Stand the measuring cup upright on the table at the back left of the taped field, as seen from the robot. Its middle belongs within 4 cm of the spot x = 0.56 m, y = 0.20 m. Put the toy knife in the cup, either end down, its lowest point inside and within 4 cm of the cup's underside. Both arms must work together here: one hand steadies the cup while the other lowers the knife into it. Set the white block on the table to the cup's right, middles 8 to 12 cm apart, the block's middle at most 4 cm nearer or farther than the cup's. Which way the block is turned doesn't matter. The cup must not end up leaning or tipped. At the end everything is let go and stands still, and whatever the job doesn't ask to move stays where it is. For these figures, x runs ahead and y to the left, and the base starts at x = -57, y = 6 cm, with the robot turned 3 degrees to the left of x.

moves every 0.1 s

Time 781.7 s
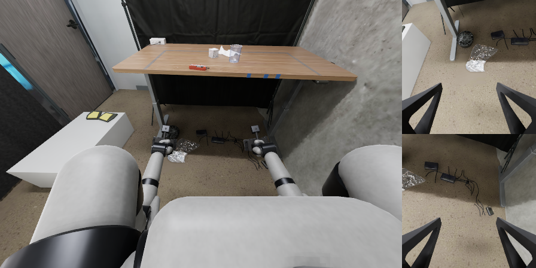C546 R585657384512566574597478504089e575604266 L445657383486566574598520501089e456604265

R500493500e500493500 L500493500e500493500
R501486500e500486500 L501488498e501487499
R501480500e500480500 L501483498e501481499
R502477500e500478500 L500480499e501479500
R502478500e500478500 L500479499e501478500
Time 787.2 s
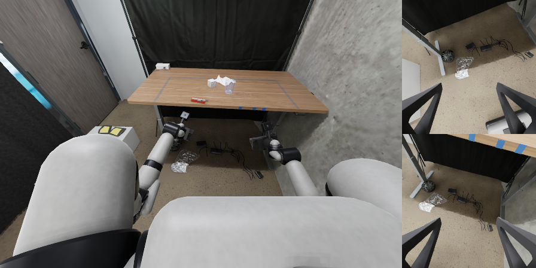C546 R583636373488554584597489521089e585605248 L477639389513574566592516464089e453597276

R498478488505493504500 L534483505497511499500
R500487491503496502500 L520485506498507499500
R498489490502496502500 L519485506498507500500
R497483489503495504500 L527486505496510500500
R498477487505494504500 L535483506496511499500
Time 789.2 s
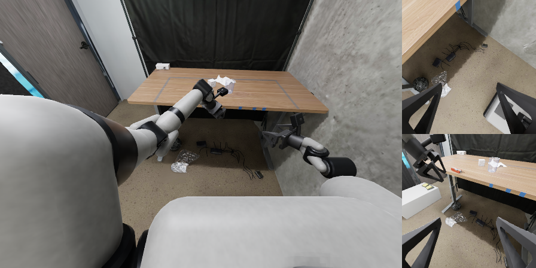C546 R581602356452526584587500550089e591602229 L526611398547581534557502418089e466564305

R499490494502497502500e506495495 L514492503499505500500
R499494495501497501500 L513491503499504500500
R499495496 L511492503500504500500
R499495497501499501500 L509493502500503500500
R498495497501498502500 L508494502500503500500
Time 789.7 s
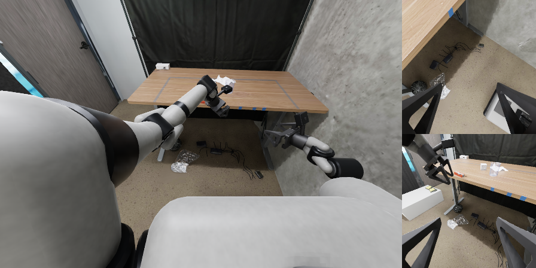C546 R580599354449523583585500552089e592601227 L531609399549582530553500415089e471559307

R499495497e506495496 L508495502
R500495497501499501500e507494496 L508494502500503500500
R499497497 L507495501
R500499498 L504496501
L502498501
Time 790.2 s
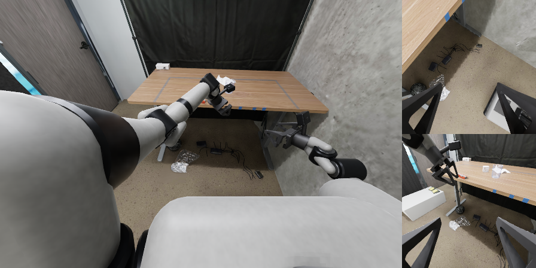C546 R580597353447522582584501554089e593600226 L534607399549582529550500414089e473557308

hold
hold
L501498501
L500498501
hold
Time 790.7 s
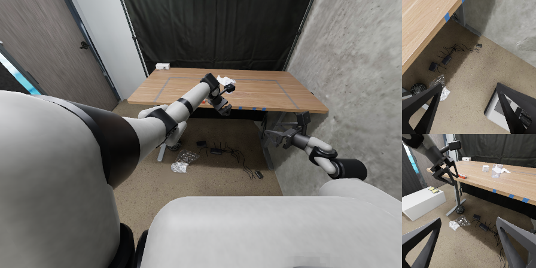C546 R580597353447522582584501554089e593600226 L534607400550582528550500413089e473557309

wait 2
B505500500
B510501500
B515501500
B518502500
B519502500
B519503500
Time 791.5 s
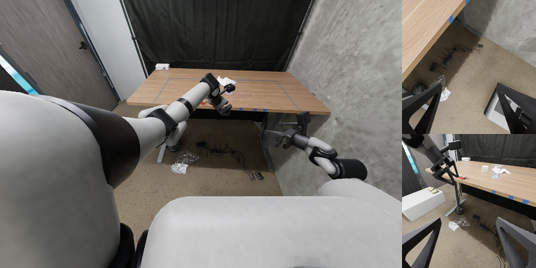C546 R580597353447522582584501554089e593600226 L534607400550582528550500413089e473557308

B519503500
B519503500
B519503500
B519503500
B519503500
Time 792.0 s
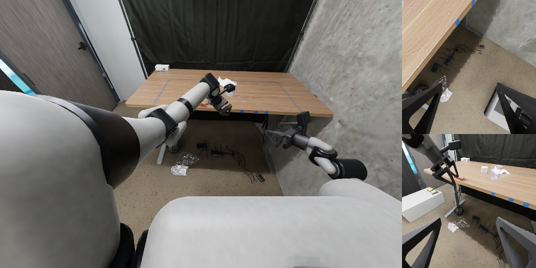C546 R580597353447522582584501554089e593600226 L534607400550582528550500413089e473557308

B519503500
B519503500
B519503500
B519502500
B519502500
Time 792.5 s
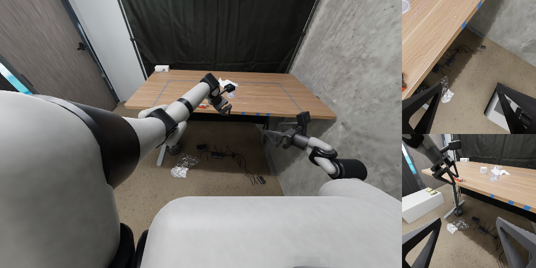C546 R580597353447522582584501554089e593600226 L534607400550582528550500413089e473557308

B519502500
B519503500
B519503500
B519503500
B519503500
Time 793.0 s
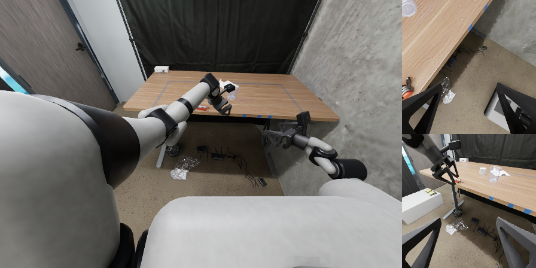C546 R580597353447522582584501554089e593600226 L534607400550582528550500413089e473557308

B519503500
B519503500
B519503500
B519503500
B519503500
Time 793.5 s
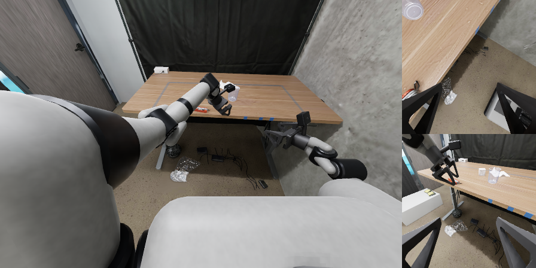C546 R580597353447522582584501554089e593600226 L534607400550582528550500413089e473557308

B518503500
B518503500
B518503500
B519503500
B519503500
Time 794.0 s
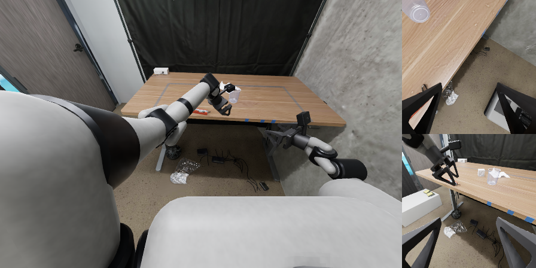C546 R580597353447522582584501554089e593600226 L534607400550582528550500413089e473557308

B519503500
B519502500
B519502500
B519502500
B519503500
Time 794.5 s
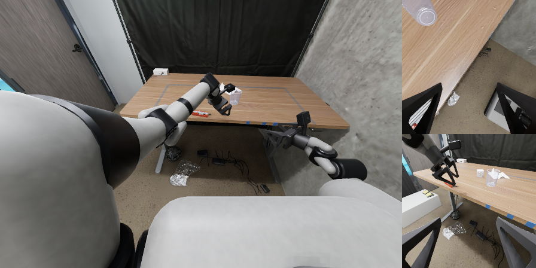C546 R580597353447522582584501554089e593600226 L534607400550582528550500413089e473557308

B519503500
B519503500
B519503500
B519503500
B519503500
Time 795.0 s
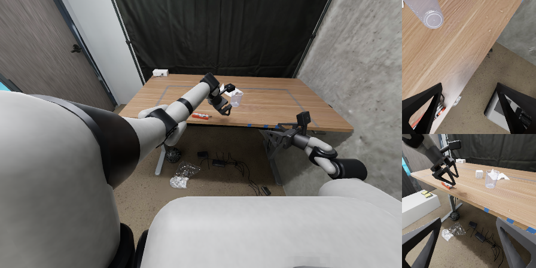C546 R580597353447522582584501554089e593600226 L534607400550582528550500413089e473557308

B519503500
B519503500
B519503500
B519503500
B519503500
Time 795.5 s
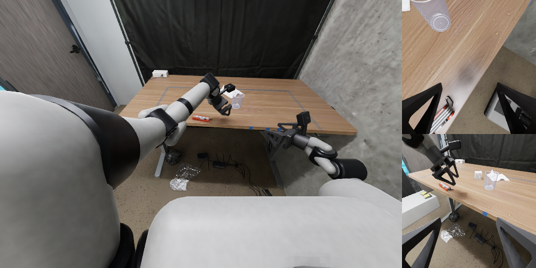C546 R580597353447522582584501554089e593600226 L534607400550582528550500413089e473557308

B519503500
B519503500
B519503500
B519503500
B519503500
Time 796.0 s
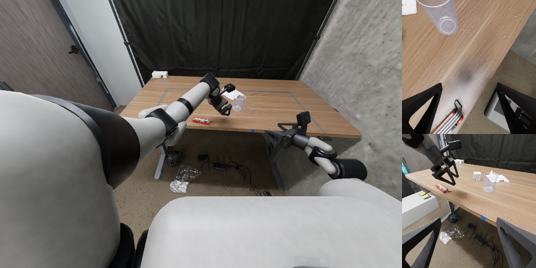C546 R580597353447522582584501554089e593600226 L534607400550582528550500413089e473557308

B518502500
B518502500
B518502500
B519503500
B519503500
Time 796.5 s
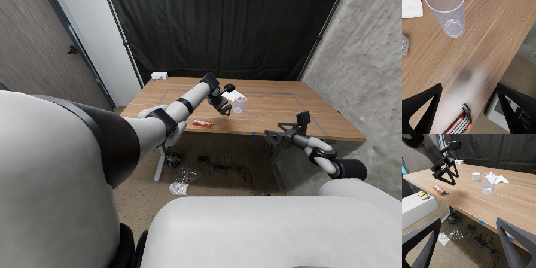C546 R580597353447522582584501554089e593600226 L534607400550582528550500413089e473557308

B519503500
B519503500
B519503500
B519503500
B519503500
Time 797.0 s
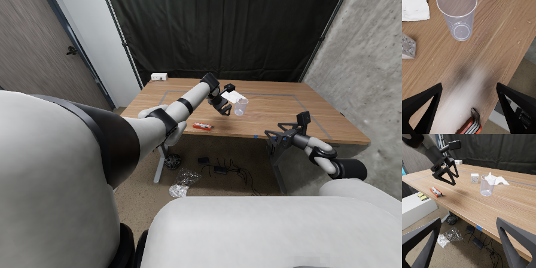C546 R580597353447522582584501554089e593600226 L534607400550582528550500413089e473557308

B519503500
B519503500
B519503500
B519503500
B519503500
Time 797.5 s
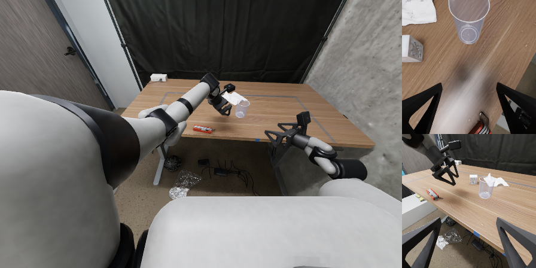C546 R580597353447522582584501554089e593600226 L534607400550582528550500413089e473557308

B519503500
B519503500
B519503500
B519503500
B519502500
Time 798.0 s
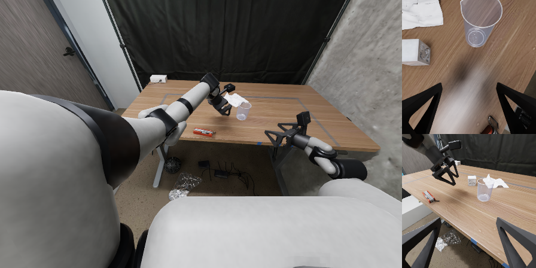C546 R580597353447522582584501554089e593600226 L534607400550582528550500413089e473557308

B519502500
B519502500
B519503500
B519503500
B519503500
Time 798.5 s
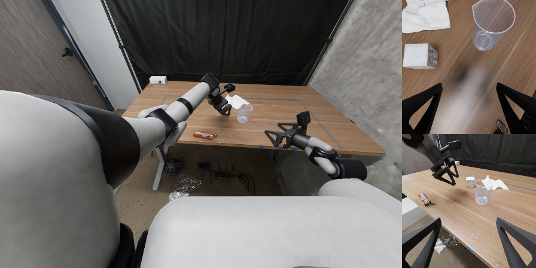C546 R580597353447522582584501554089e593600226 L534607400550582528550500413089e473557308

B519503500
B519503500
B519503500
B519503500
B519503500
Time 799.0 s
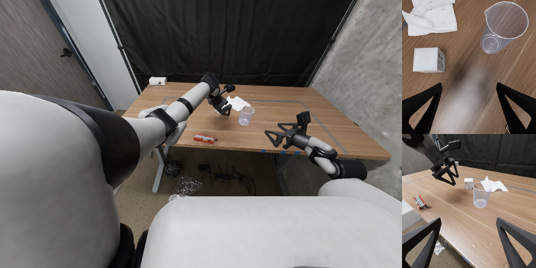C546 R580597353447522582584501554089e593600226 L534607400550582528550500413089e473557308

B518503500
B518503500
B518503500
B519503500
B519503500
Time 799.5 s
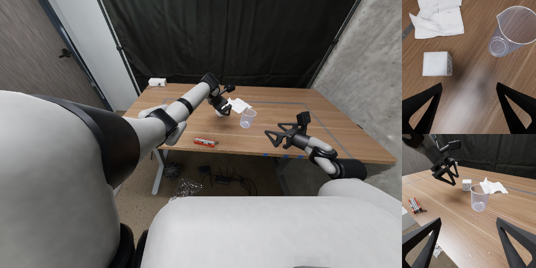C546 R580597353447522582584501554089e593600226 L534607400550582528550500413089e473557308

B519503500
B519503500
B519502500
B519502500
B519502500
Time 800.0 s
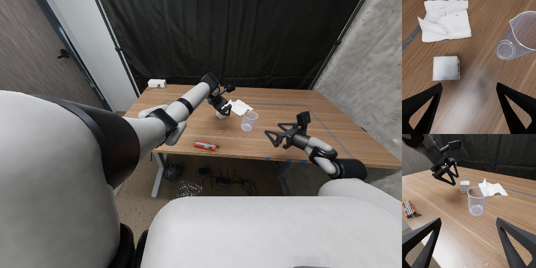C546 R580597353447522582584501554089e593600226 L534607400550582528550500413089e473557308

B519503500
B519503499
B519503500
B519503500
B519503500
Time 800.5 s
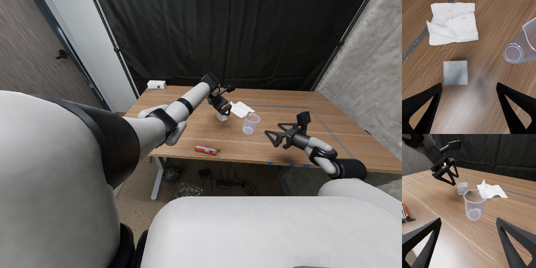C546 R580597353447522582584501554089e593600226 L534607400550582528550500413089e473557308

B519503500
B519503500
B519503500
B514502500
B509502500
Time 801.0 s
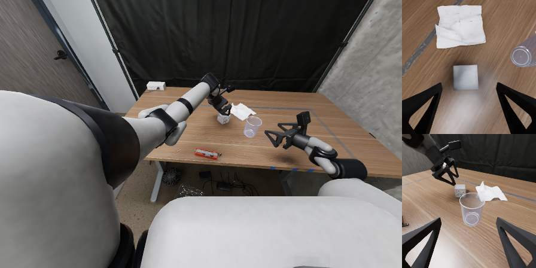C546 R580597353447522582584501554089e593600226 L534607400550582528550500413089e474557308

hold
hold
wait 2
L504511504500500499492
L508522509499499499492
L510530506
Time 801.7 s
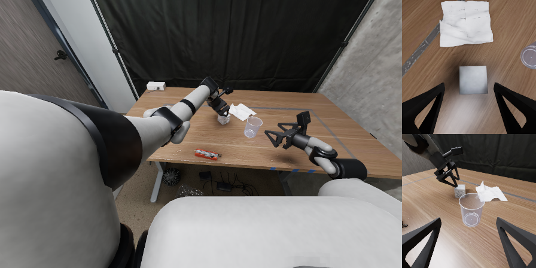C546 R580597353447522582584501554089e593600226 L533614403549582529551500414081e478556309

L513527500
L511515500
L507512500
L505513500
L505509499500500500460
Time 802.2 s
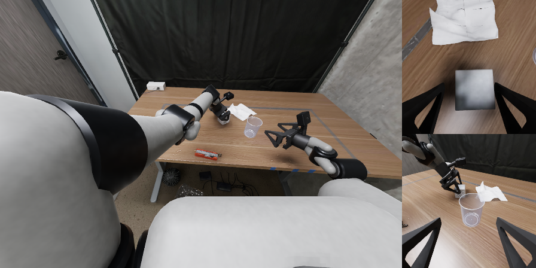C546 R580597353447522582584501554089e593600226 L536621404549582529551500414074e485555309

L505504498500500500460
L504500499501501500460
L501500499500500500460
L501500500500500500460
L500500500500500499460
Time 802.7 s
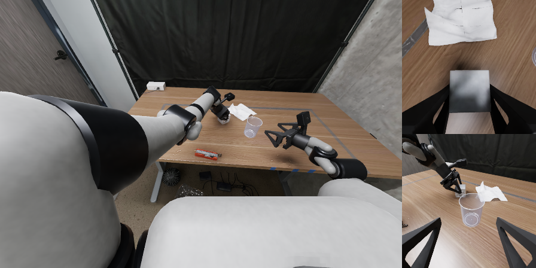C546 R580597353447522582584501554089e593600226 L537622403550582529551499414053e486555309

L500487499
L501472499
L495478503
L494487506
L498497502
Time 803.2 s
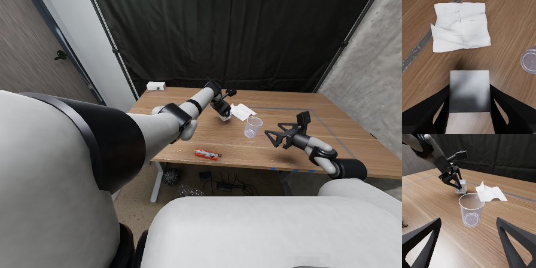C546 R580597353447522582584501554089e593600226 L538615403551581528549499413053e482554309

L498500500
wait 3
L495500495500505501490
L491501489500512501490
L486503484500517500490
L484504485500517500490
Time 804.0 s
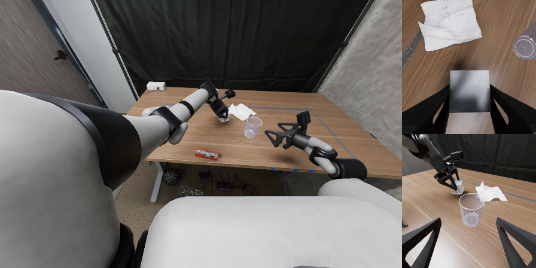C546 R580597353447522582584501554089e593600226 L534615399554582520534501406053e475556309

L489504490499511500490
L495505494500507500490
L500506494500506500490
L500508494500505500490
L498508496500504500490
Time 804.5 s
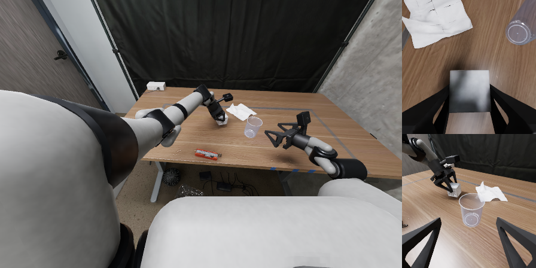C546 R580597353447522582584501554089e593600226 L532618396556582515525500403053e471557308

L498508497
L499508498
L500508499
L502507498
L504503498500501500525
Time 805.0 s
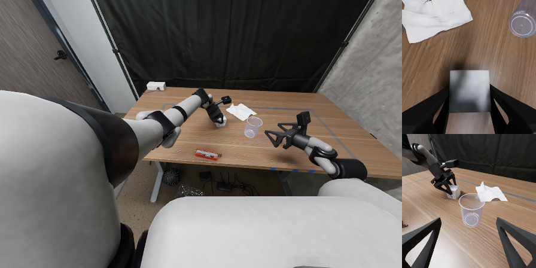C546 R580597353447522582584501554089e593600226 L531622396555582514523501403053e471558308

L503502498500501500525
L501502498499501500522
L501501499500501500505
L502499499
L503498499
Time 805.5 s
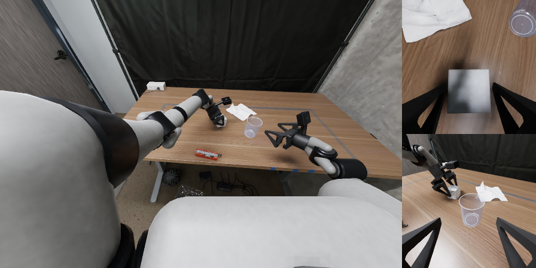C546 R580597353447522582584501554089e593600226 L531622395555582514523500403076e472558308

L502498500
hold
hold
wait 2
L500485499
L500470499
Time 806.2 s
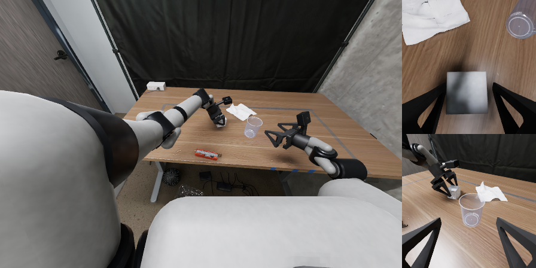C546 R580597353447522582584501554089e593600226 L532622395556582513523500403076e471559308

L499471501
L495471495500501504500
Re507494499 L494472482499503508500
Re508493499 L495478483500503507500
L492485481501504510500
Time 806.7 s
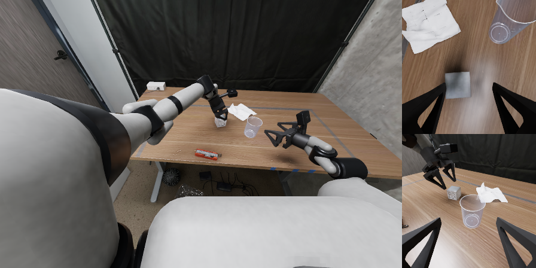C546 R579597353447521582584500554089e595598226 L532608389548587511517503402076e464553307

L489497470500506515500
L494499478499504510500
L493497480499503509500
L489496473500505513500
Re508493499 L494496478500505510500
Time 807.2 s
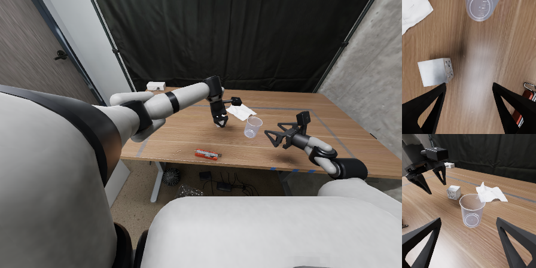C546 R580597353447522582584501554089e595598226 L528609376531595507508504400076e459548306

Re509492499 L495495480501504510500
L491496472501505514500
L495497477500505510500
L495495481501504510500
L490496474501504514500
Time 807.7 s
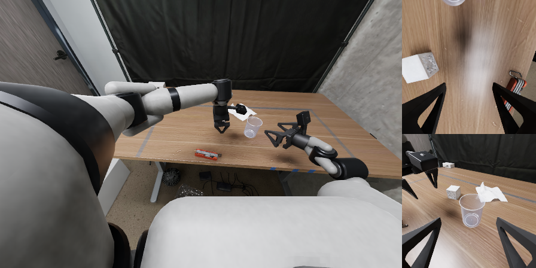C546 R580597353447522582584501554089e597597225 L526609363511599505497505400076e458541306

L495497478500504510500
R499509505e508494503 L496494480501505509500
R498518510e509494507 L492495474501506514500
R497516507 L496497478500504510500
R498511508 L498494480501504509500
